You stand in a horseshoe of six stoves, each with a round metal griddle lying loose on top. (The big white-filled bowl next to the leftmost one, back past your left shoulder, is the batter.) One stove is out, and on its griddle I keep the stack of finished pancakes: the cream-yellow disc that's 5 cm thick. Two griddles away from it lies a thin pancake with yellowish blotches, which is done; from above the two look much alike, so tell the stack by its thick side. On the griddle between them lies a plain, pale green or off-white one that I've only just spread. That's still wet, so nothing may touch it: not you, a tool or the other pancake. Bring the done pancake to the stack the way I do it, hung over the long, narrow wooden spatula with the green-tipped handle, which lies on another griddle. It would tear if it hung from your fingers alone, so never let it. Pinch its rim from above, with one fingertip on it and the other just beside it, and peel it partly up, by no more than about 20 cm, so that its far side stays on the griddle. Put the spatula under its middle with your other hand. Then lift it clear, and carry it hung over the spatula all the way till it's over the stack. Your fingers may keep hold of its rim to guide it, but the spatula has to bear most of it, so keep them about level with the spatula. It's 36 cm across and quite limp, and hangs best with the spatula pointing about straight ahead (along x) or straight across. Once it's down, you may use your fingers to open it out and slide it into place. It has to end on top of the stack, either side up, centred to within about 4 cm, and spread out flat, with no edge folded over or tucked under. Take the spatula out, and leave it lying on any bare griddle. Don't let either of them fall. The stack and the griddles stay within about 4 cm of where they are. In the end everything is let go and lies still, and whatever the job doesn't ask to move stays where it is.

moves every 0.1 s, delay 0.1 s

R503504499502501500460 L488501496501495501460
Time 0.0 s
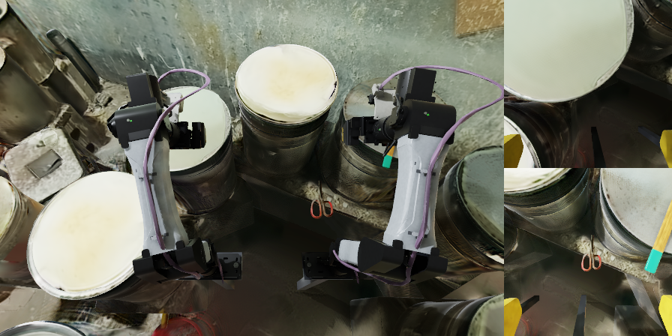C562 R569648349496586550600503502094 L451650350500586552600498503095

R506508498503503499460 L476503492502491502460
R509511498505504499474 L464504487503486504462
R512508498508505499495 L458502484505484505483
R512503500509505498500 L465500487505487506490
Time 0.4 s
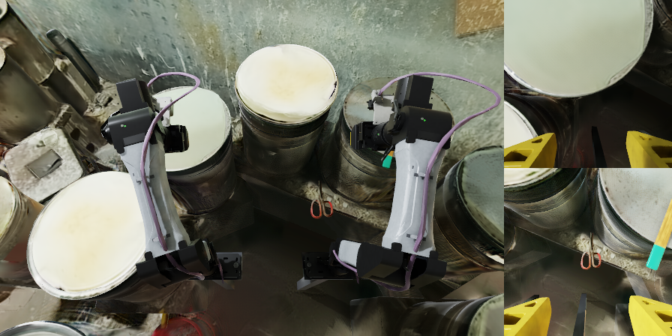C562 R570652348497587549600504501053 L446652349496586551599498511048

R511503502509504498500 L465500486505488506500
R511504503510504498500 L464502485505487506500
R512506503509504499500 L462503483505486506500
R512506502510505499500 L463503481505486507500
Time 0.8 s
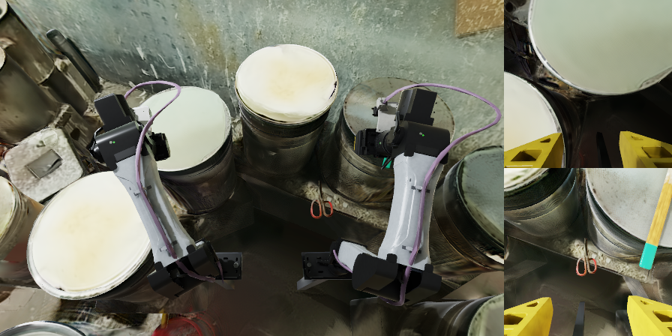C562 R574656347501584555600502494051 L432654344482583553595501530038

R511504504510504499500 L463502480506486507500
R510505504510504499500 L464503479505486507500
R510505504510504499500 L465503476505486507500
R511505504511504498500 L467504475505486507500
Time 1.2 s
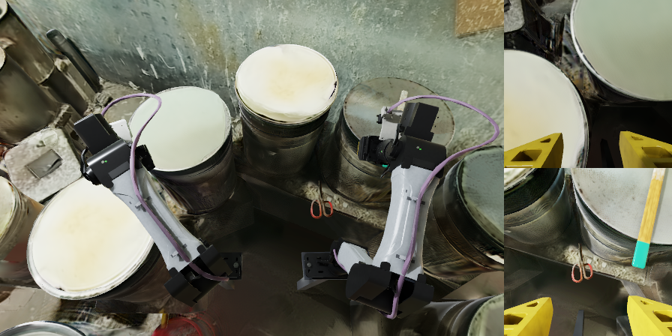C562 R578661346506581559599501489051 L420657337469580551588504547038

R510504503511504498500 L468504475505487507500
R511503503511504499500 L471504474506487507500
R511503504511504499500 L471504473506487508500
R511504504511504499500 L473504473506488507500
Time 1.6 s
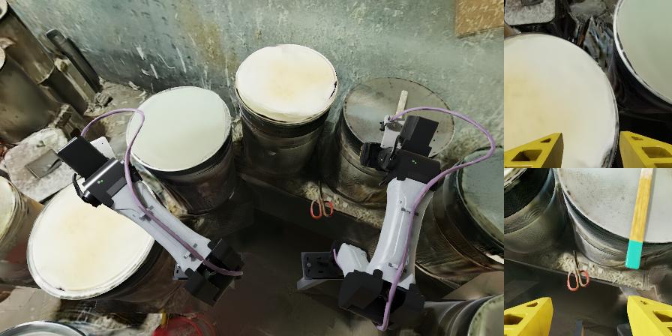C562 R581665345510577564599500484051 L409661328457577547578506562038

R510505504510504499500 L475504471506488508500
R511504504511504499500 L476504470506488508500
R511502505511504498500 L478505470506488508500
R512503504511504498500 L480504469506488508500
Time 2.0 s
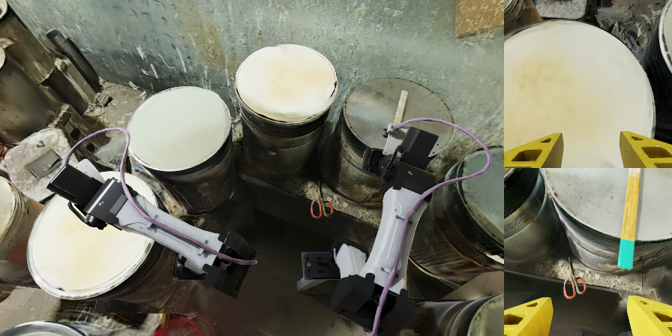C562 R584670344514573567598500479051 L401666317445573540565507575038

R511503504511504498500 L481505468506488508500
R512503504511504499500 L482505468506488508500
R511502504511504499500 L484505467505489508500
R512502504511504499500 L486505466505489509500
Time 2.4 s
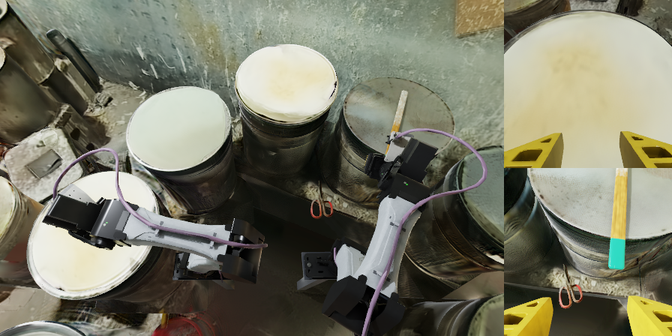C562 R588674344519568570597500474051 L395670305436569532550506586038

R511502504511504499500 L487505466505489509500
R511502504511504498500 L490506465505489509500
R511501504512504498500 L491505466505489509500
R511501504512504498500 L493505465504489509500
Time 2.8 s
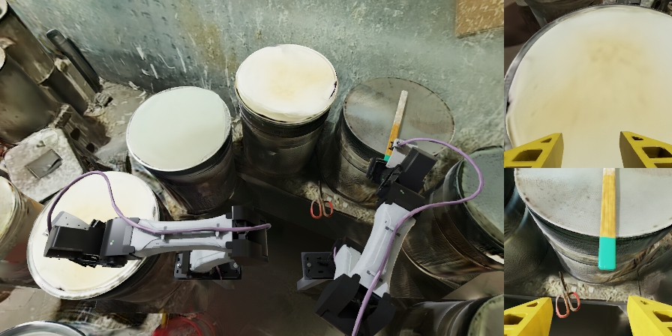C562 R591679343523564573595501469051 L391675292428565523534504594038

R511500504511504498500 L495505465504489509500
R510498505510504498500 L497506464504489509500
R509497505510503498500 L498506466503490509500
R507495504509502499500 L497501478502494508500
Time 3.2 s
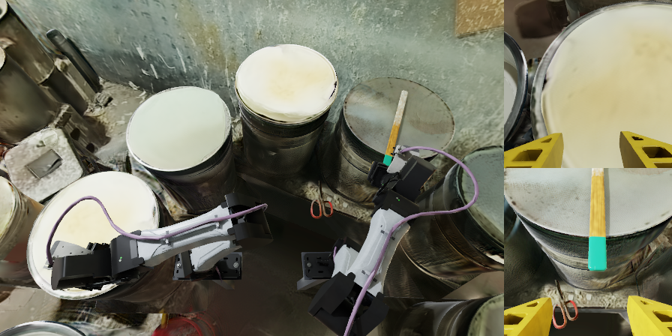C562 R594682343527560576594502465051 L390680278422561512516501599038

R505494504508502499500 L497498483501496508500
R503492504507501499500 L497497485501497508500
R502493504506500499500 L499499483501496507500
R502494503505500499500 L499500486501497506500
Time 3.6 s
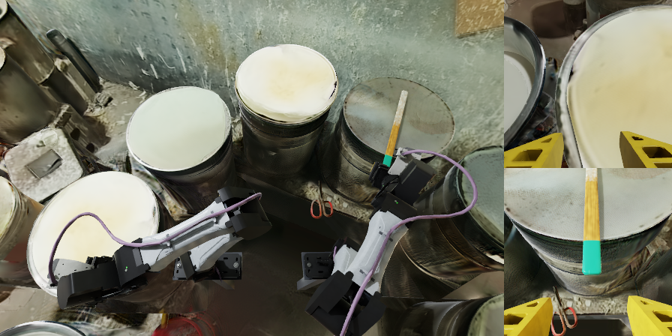C562 R595683343529556577593502463051 L390682271419558506507499600038

R502495503504500499500 L499498490500498505500
R501495503504500499500 L498497492500499505500
R501495503504500500500 L498497493500499505500
R501496502504500500500 L499498493500499504500
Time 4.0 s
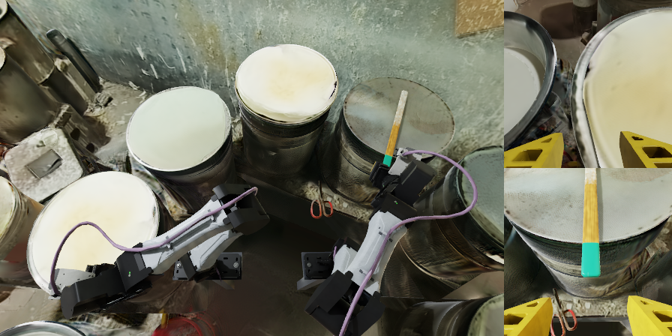C562 R596683343530555578593502463051 L390684267417556502502499600038

R501496502504500500500 L499499493501499504500
R501496502503500500500 L499499494501499504500
R501497502 L499499496501500503500
R501498501 L498498499
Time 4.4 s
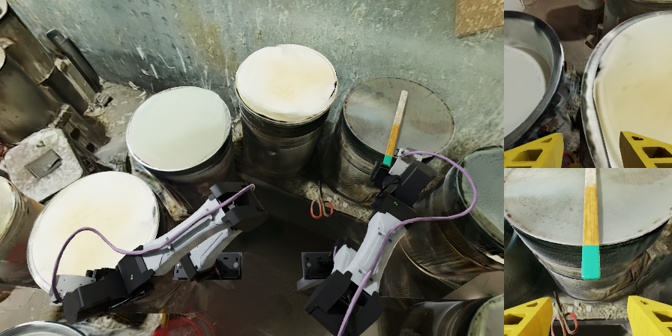C562 R596682344530554579593503463051 L390684264416555500499498600038

L498497501500502502500
L498497501500502502500
L498497501500502502500
L498497501500502502500
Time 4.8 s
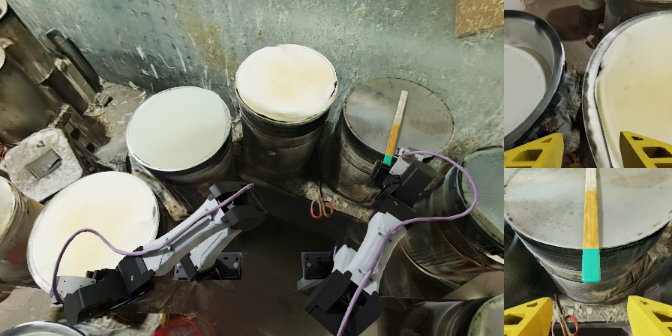C562 R596681344530553580593504463051 L390684264416555500498498600038

L498497501
L499498501
hold
hold
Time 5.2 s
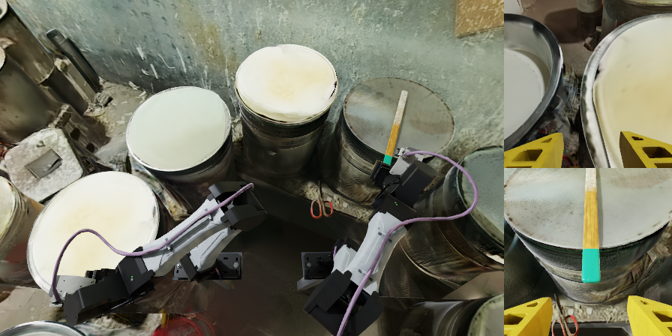C562 R596681344530553580593504463051 L390684264416554501500498600038

hold
hold
R502507507 L493505501
R505513514 L486511502
R510520523 L477519503
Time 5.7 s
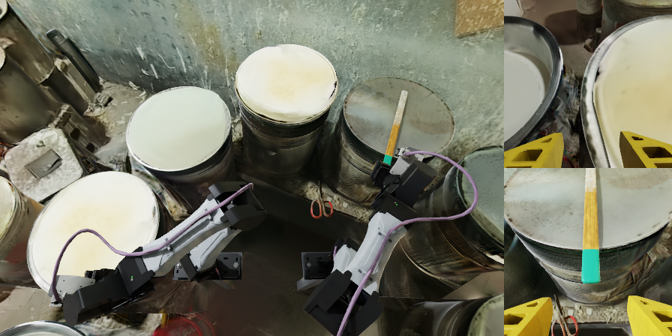C562 R597682345530552580593504463051 L389684264415552502501498600038

R513526530 L472525503
R512518527502502498500 L476520499500496501500
R512511525504502496500 L477516497499495502500
R512504523506502495500 L478509495498495504500
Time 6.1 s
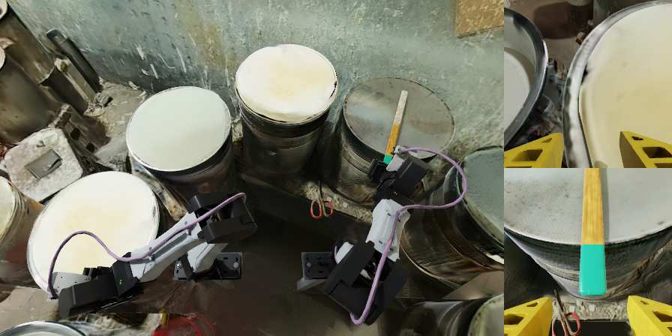C562 R599693351527558577593506463051 L382693268417556505504496600038

R511505522505502495500 L478510496498496503500
R508507517503501497500 L482510497498496502500
R506505513503501497500 L487509497498496502500
R505502510503501497500 L491507497498496502500
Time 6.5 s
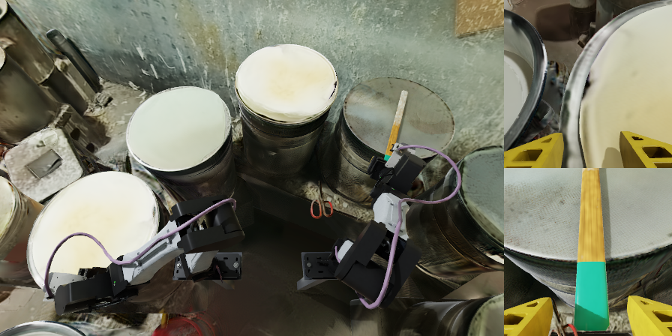C562 R602697356529555578593505463051 L377697268416555504503497600038

R504503508502501497500 L494508497499496502500
R502504507 L495509497499496501500
R502505506 L496511498500497500500
R501506506 L497513499500497499500
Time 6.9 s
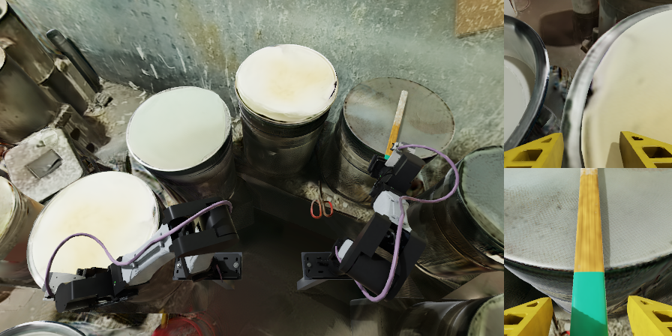C562 R603698358530553579593504463051 L374698267414552503502499600038

R501506505 L498516499501497497500
R500504504 L501515500501497496500
R500502503 L503515500502497496500
R500501503 L505515501502497495500
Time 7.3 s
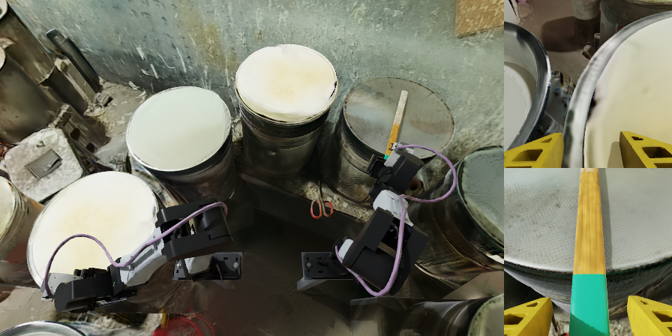C562 R604699359530553579593504463051 L372699267413549502502499600038

R499502502 L506515501502497494500
R499503502 L506515500502497494500
R499502501 L506514501501498494500
L506514501501498494500
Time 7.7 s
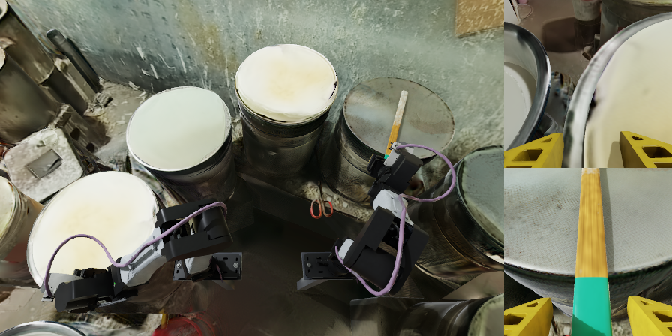C562 R604699360530553580593504463051 L371699267413548502502499600038

L506514501501499494500
L506514501502499494500
L506513501502499495500
L506513501501499495500
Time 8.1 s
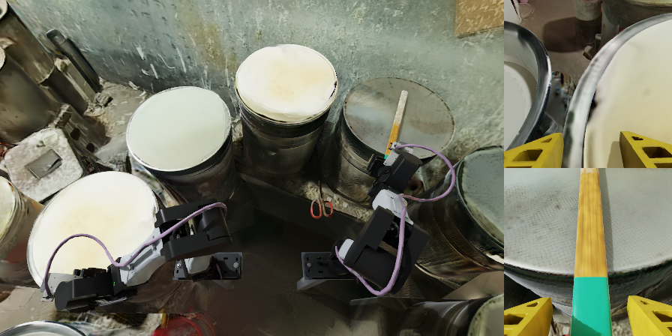C562 R604699360531553579592503462051 L371699267413549501501499600038

L507513502501499495500
L507513501501500494500
L507512501501500494500
L506511501501500495500
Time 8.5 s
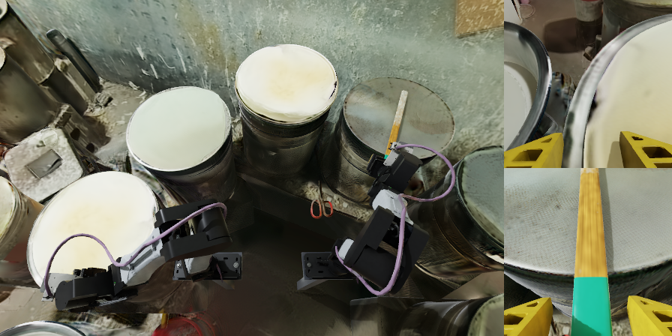C562 R604699360531553579592503462051 L371699267412548501500499600038

L506511501501500495500
L506512501501500495500
L506511501501500495500
L506511501501500495500
L506511501501500495500
L506511501501500495500
L506511501501500495500
L506511501501500495500
L506511501501500495500
R500500500500500500460 L505508501501500495462
R500501500500500500460 L504505501501500495462
R500500500500500500469 L505506506503502494481
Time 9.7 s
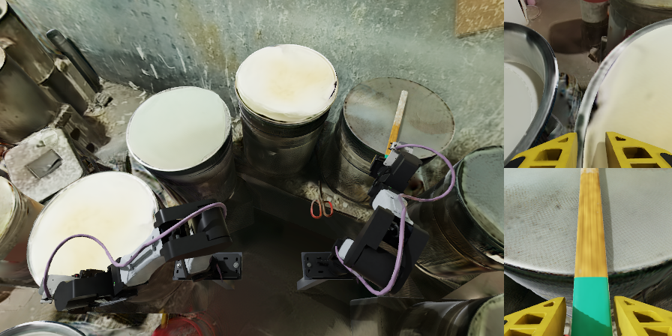C562 R604699360531553579592503462025 L371698265412547498498500600014

R500500500500500500483 L505506505503502494492
R500499500500500500483 L505506505503502494492
R500498500500500500483 L505506505502502495492
R499492499 L505504505502501495492
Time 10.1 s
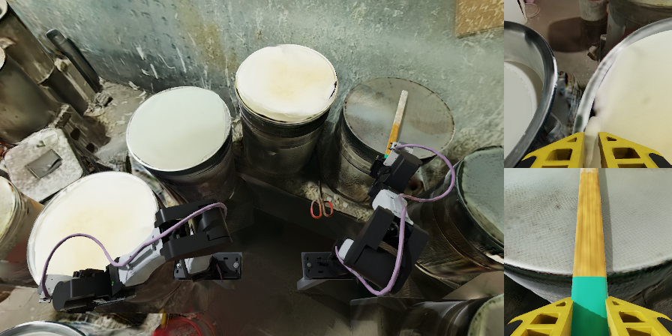C562 R604699360531553579592503462018 L371698265413549498498500600009

R497486499 L506502505502501496492
R489475500500498500490 L508499505502499496492
R482464501501496500490 L511496505503498496492
R473459504501494500490 L513494505503495497492
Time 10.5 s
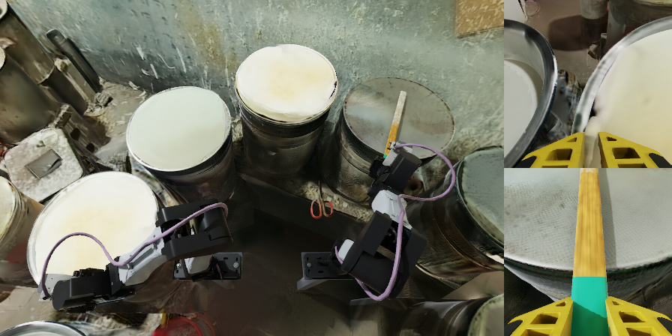C562 R601697359530554579593503463018 L371698266413550498497500600009

R469459505502493500490 L514492504503493498492
R467466504501493500490 L514491503502491499492
R465473500500493501490 L514490502501490500492
R464475498499493500490 L513489500501488501492
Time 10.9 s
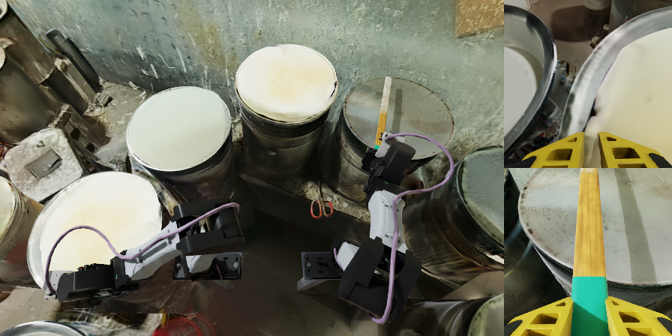C562 R590687362521552583596503473018 L376698268416554494492499600009

R463473497500492500490 L513487499501487503492
R475476498501495500490 L509487497501489503492
R475477495501494500490 L509486497500489504492
R472478492501493500490 L508484498500488504492
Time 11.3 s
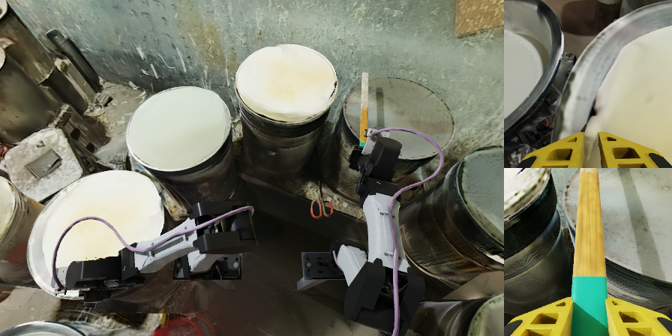C562 R578683361512554584598504483018 L380698269418556487483499599009

R463475490502490499490 L510483499499486505492
R472475493503492499490 L507483498500488506492
R474477490502492500490 L507481497500488507492
R473480486501491500490 L506479498500487507492
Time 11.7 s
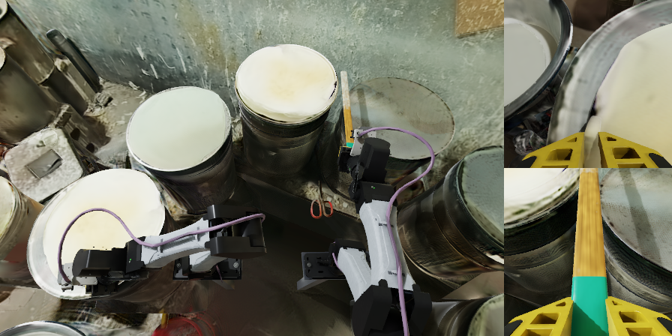C562 R568680359503554584600504494018 L383698270421558480475500597009

R465479482501488500490 L508477499500486507492
R473480485502491500490 L504477498500488508492
R475480483502491500490 L504474498500487508492
R474482480502489500490 L503471500500487509492
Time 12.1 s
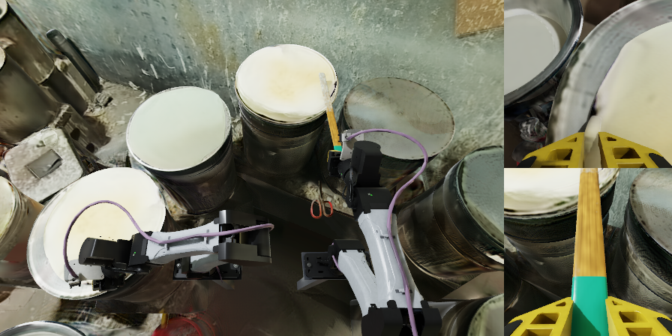C562 R558677354493554584600504506018 L387698272424559472467502594009

R467482476501486500490 L504467502500486509492
R477482482502490500490 L500467499501488510492
R477483481502489500490 L497461500501488511492
R476485478501488500490 L495454504501487513492
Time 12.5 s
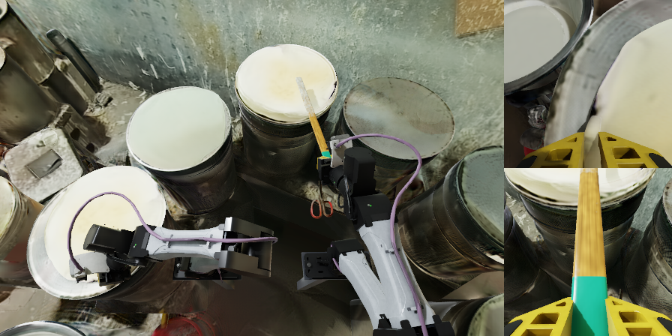C562 R548675348481554582598504520018 L391698274429561465459505591009

R472486476501486500490 L493450506501488514492
R471486474501483500490 L490442510502489515492
R472486473501483501490 L489438511502489514492
R476486476501484501490 L488441511503490513492
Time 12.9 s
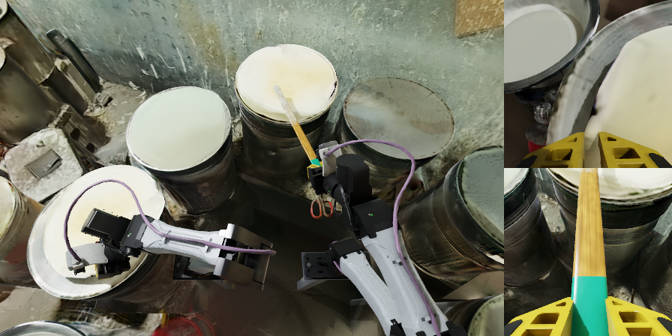C562 R539674340468555577593503536018 L392690277431559458452506588009

R476488475501484500490 L487441514503491513492
R477488475501483500490 L488444514503492512492
R477487474502482500490 L487441516504493513492
R480487473502482500490 L484440519504494513492
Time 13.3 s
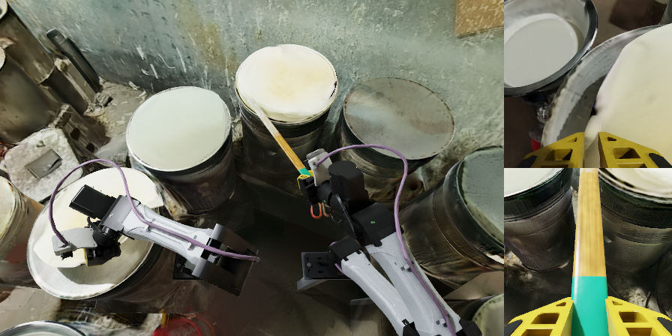C562 R530674333455557569585504552018 L389679283433559455449508586009

R480487471502481501490 L484443521504494512492
R481487471502482501490 L485447520504495511492
R480488468502479501490 L486451520505495511492
R479489464502476501490 L487452519505495511492
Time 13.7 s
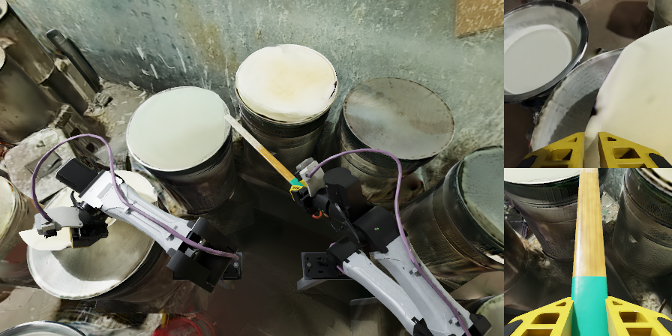C562 R524674325444558559574504567018 L385668291433558454448508585009

R479490462502474501490 L488458516505495511492
R480491461502473501490 L491464510505496511492
R487491472502480501490 L495472502505496511492
R489491474502481502490 L496474500505496511492
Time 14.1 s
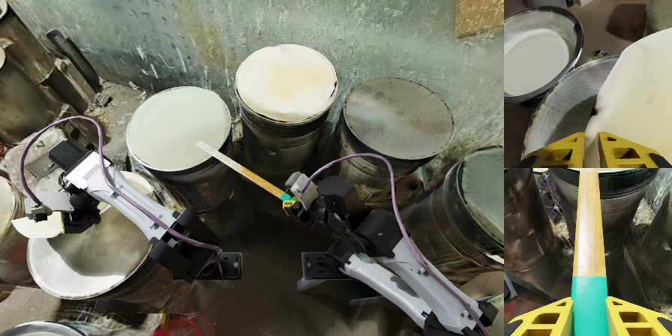C562 R518674314432560543556505583018 L382662296433557452447508584009

R491491476502482502490 L494474500506497511492
R490492474502481502490 L493474502506498512492
R492491479502485502490 L493475502506498512492
R494492482502487502490 L493475502506498512492
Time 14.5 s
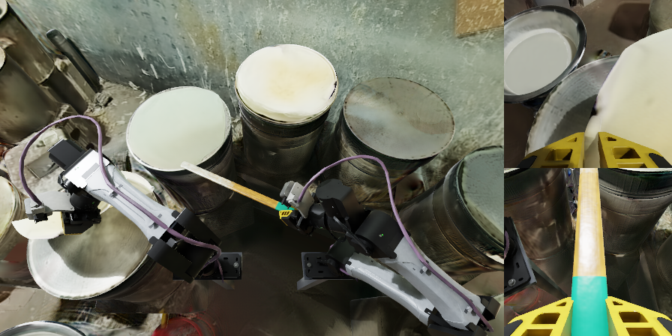C562 R515675308427560531542505590018 L383662296434557451446509584009

R495492484502488503490 L494477501506498511492
R496492485502489503490 L495483501505499509492
R496493484502489503490 L498490500503499506492
R496494484502489502490 L499495500502499503492
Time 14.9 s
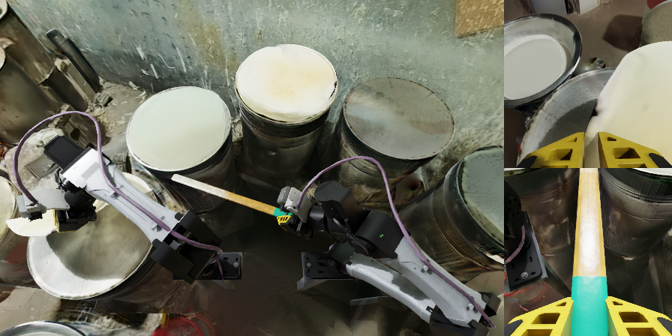C562 R514675305424560525534505594018 L381656297430554453444501583009

R496495485501489502490
R497496486501490501490
R498496489501492501490
R498496491501494501490
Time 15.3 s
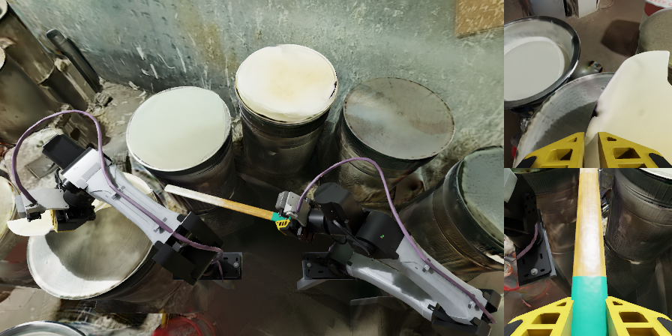C562 R513675302422559519527504596018 L380655297429553453444498583009

R499496493501496501490
R500496495501496502490
R500496496
R501496497
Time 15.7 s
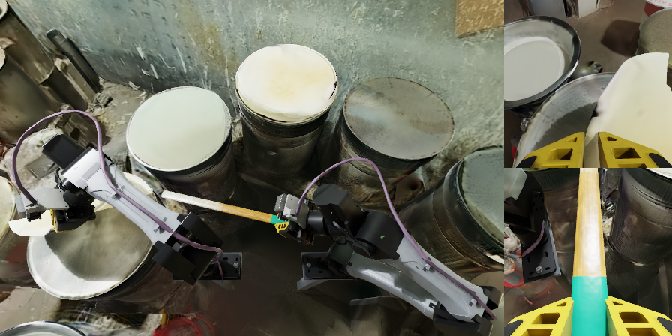C562 R512675301421559517523504597018 L380655297429553453444498583009

R501496497
R501497498
R500498499
R500498499
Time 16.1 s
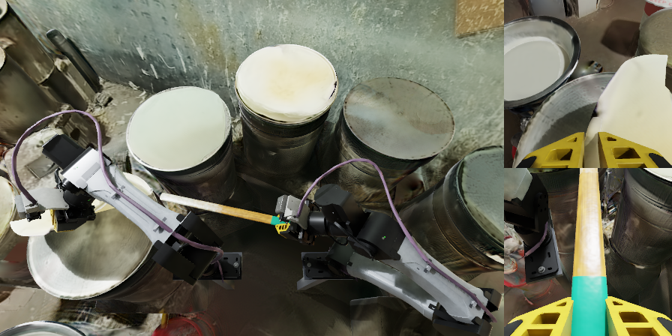C562 R512674300420558515521504598018 L380655297429553453444498583009

hold
hold
hold
hold
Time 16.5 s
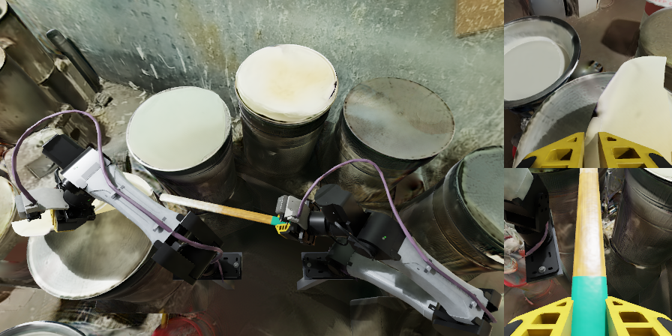C562 R512674300420558515521504598018 L380655297429553453444498583009

hold
hold
hold
hold
